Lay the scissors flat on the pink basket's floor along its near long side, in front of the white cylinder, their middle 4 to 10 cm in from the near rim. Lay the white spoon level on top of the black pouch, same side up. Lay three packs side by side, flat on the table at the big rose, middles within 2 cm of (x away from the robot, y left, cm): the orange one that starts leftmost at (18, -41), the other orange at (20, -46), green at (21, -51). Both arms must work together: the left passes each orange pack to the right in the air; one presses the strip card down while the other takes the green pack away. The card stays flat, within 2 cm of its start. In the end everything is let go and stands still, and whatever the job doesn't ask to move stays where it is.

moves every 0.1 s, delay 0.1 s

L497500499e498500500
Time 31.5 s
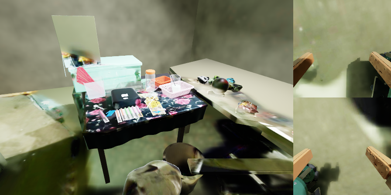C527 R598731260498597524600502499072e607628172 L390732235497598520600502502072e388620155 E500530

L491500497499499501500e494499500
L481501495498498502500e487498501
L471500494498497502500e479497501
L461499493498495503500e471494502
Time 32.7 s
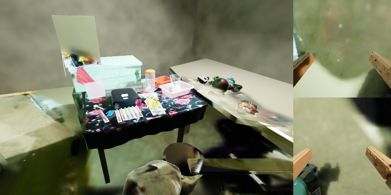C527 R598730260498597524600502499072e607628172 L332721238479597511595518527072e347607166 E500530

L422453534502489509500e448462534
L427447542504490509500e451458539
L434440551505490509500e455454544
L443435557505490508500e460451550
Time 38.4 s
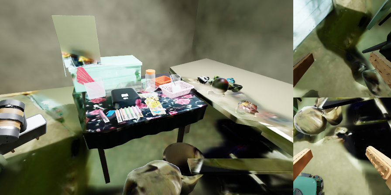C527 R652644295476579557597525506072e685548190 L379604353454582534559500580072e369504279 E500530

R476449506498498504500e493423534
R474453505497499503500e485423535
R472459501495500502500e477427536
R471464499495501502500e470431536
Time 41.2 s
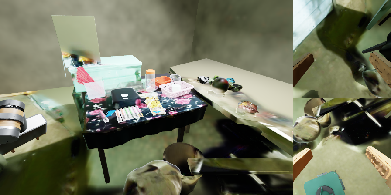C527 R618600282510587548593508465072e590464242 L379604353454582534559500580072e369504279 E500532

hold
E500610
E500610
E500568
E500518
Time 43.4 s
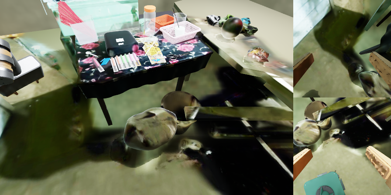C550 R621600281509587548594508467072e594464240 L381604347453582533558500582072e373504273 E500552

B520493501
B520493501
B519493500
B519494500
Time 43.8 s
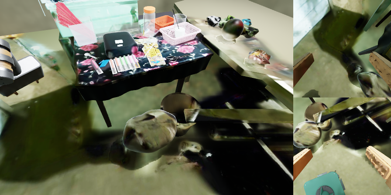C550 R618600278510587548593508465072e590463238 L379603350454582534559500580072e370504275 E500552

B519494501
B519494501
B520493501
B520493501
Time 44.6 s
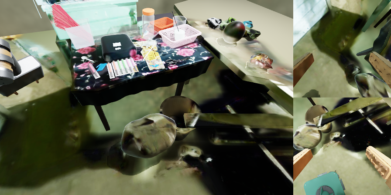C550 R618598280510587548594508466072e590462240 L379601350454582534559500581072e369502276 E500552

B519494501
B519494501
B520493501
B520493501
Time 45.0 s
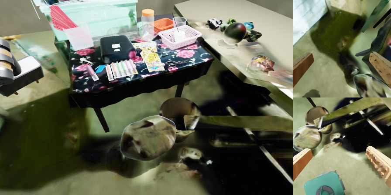C550 R618599280509587548594508466072e590462239 L379602349453582534559500581072e369503275 E500552

B520493501
B520493500
B519494500
B519494501
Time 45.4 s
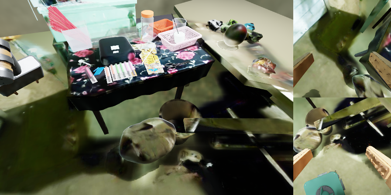C549 R619598280509587548594508466072e591462240 L380601350453582534559500581072e371502276 E500552

B519494501
B519493501
B520493501
B520493501
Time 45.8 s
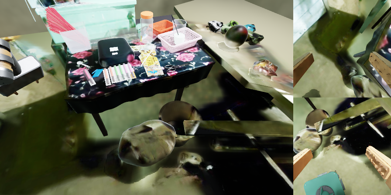C550 R618599279510587548594508466072e590462239 L379602350454582534559500581072e369503276 E500552

B520493501
B520494501
B519494501
B519494501
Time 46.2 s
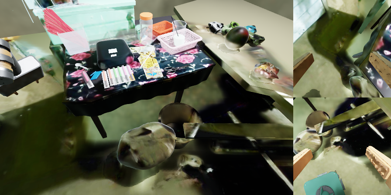C549 R617598281510587548594508466072e589462241 L378602351454582534559500581072e369502277 E500552

B519493501
B519493501
B520493501
B520493500
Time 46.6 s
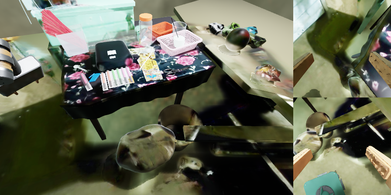C550 R619597276510587547593508465072e591460237 L381600349454582534560500580072e371501275 E500552

B520494500
B520494501
B519494501
B519493501
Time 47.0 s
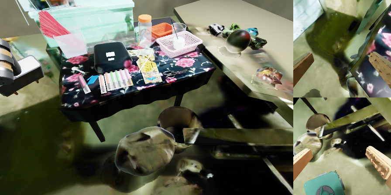C550 R617600278510587548593508465072e589464238 L379604350454582534560500580072e369504276 E500552

B519493501
B519493501
B520493501
B520494501
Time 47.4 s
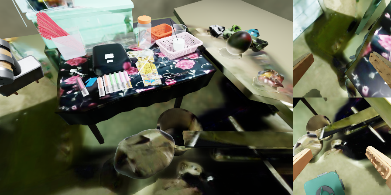C551 R617605278509587548594508466072e589469238 L378608347453582533558500581072e369509273 E500552

B520494501
B520494501
B519493501
B519493500
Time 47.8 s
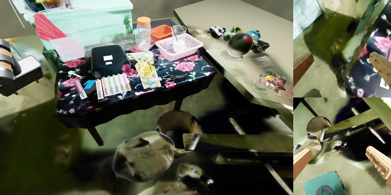C550 R618597280509587548594508467072e591461240 L378601348453582533558500581072e370501273 E500552

B519493501
B519494501
B520494501
B520494501
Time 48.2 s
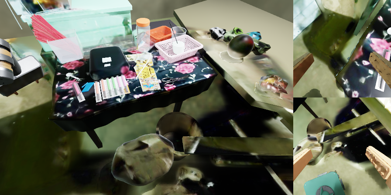C549 R616597280510587548593508465072e588460241 L378600353454582534560500580072e368501279 E500552

B520493501
B520493501
B519493501
B519493500
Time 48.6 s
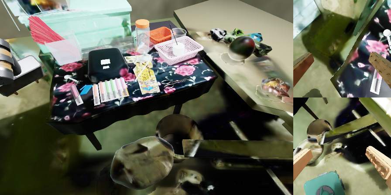C550 R619600277510587548593508465072e590464237 L380603349454582534560500580072e370504275 E500552

B519494501
B519494501
B519494501
B520493501
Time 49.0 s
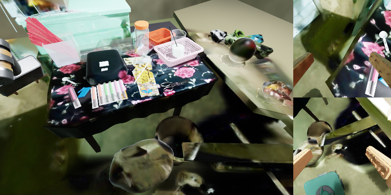C549 R615597279510587548594508466072e587460239 L376600350454582534559500581072e366501275 E500552

B520493501
B520493501
B520493500
B519493501
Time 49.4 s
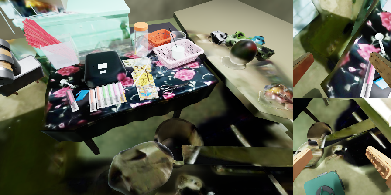C550 R624601281509587548594508466072e596465241 L385605349453582533558500581072e376505275 E500552

B519494501
B519494501
B519494501
B520493501
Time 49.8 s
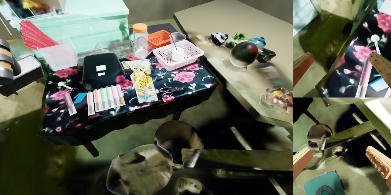C550 R619598281509587548594508466072e592462241 L380602350453582534559500581072e371502276 E500552

B520493501
B520493501
B520493500
B519494500
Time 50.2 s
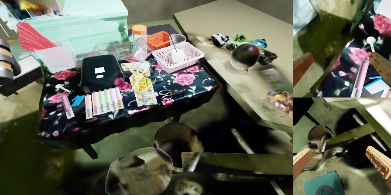C550 R618600281509587548594508466072e590464241 L378604349453582533558500581072e369504275 E500552

B519494501
B519494501
B519493501
B519493501
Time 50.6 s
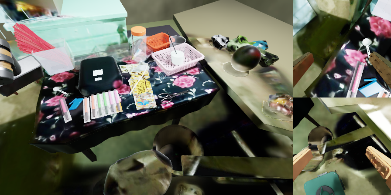C549 R622599279509587548594508466072e594462238 L382602347453582533558500581072e373503273 E500552

B520493501
B520493501
B520494501
B520494501
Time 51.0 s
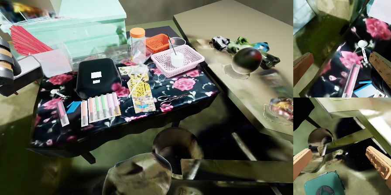C550 R619599279509587548594508466072e591462239 L380602348453582534559500581072e370503274 E500552

B519494501
B519493501
B519493501
B519493501
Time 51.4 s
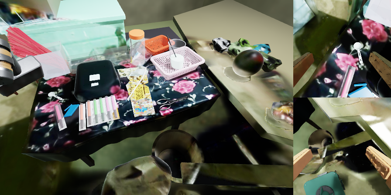C550 R620599279509587548594508466072e592462239 L381602349453582534559500581072e371502275 E500552

B520493500
B520494500
B520494501
B515495501
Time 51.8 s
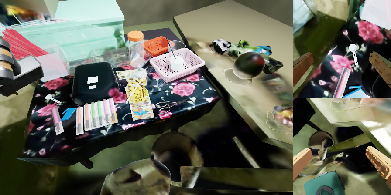C549 R618596282510587548593508465072e590460241 L379599353454582534559500581072e369500278 E500552

B510496500
B505497500
hold
hold
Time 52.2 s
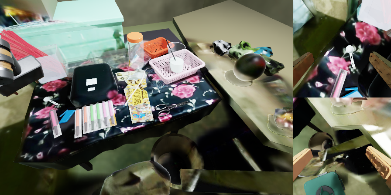C550 R618594278509587548594508466072e590457238 L379597347453582534559500581072e370499274 E500552

hold
L500510503499498497492
L501519507498496496492
L502535513496493493478
L504548518494490491481
L503550515494491492478
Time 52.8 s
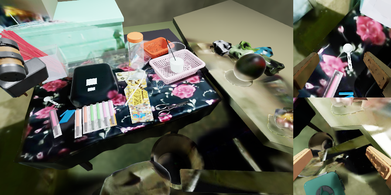C550 R618594278509587548594508466072e590457238 L379610353458588524549499587049e372507278 E500552

L504545512496493493485
L502533505498496496493
L501523500
L501514499
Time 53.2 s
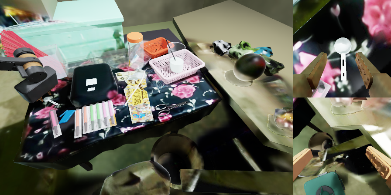C550 R618594278509587548594508466072e590457238 L380623356463591519544499590036e375519283 E500552

L501508500
L500504500
hold
hold
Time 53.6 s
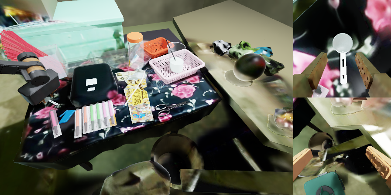C550 R618594278509587548594508466072e590457238 L380626356463591519544499590036e376521284 E500552

hold
L500504501
L501508502499499501500
L501510501
L501510500
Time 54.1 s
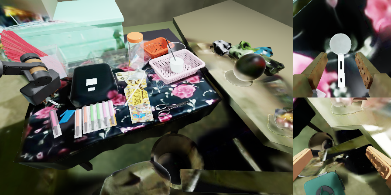C550 R618594278509587548594508466072e590457238 L380628357463591518543500590036e377522285 E500552

L500508499
L500506500
L500504500
L500503500
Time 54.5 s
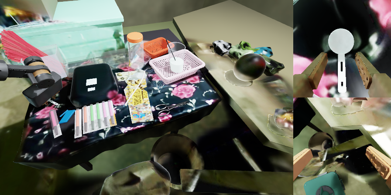C550 R618594279509587548594508466072e590457238 L381630356462591518543500590035e378524285 E500552

L500503499500500500471
L500502499500500500471
L500502499500500500479
L498502500500500500491
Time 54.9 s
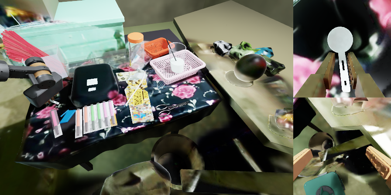C550 R619599280510587548594509466072e591463240 L383636360462591519545500590008e380530288 E500552

hold
hold
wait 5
L500490500
L500478500
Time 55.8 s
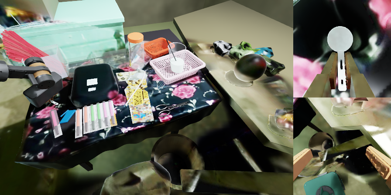C550 R619599280510587548593509466072e591463240 L383636359462591519544500590008e379529288 E500552

L500457501
L501442501
L514451510501510499500
L527467517501519499500
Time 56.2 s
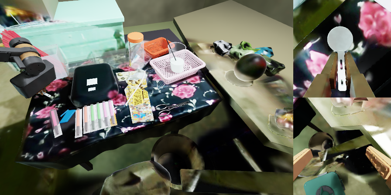C550 R619601284510587548594508466072e591464244 L383617365463591521549500587008e377521289 E500552

L540484522501527500500
L550495526501532500500
L553499527500534500500
L552501526500534500500
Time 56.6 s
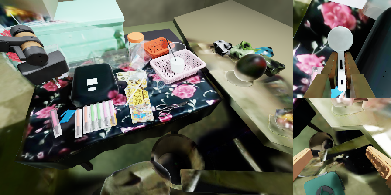C550 R619601284510587548594508466072e591464244 L403613375477591535583500556008e380520289 E500552

L549501524500532500500
L546501523500530500500
L532507516500520500500
L519514508499511500500
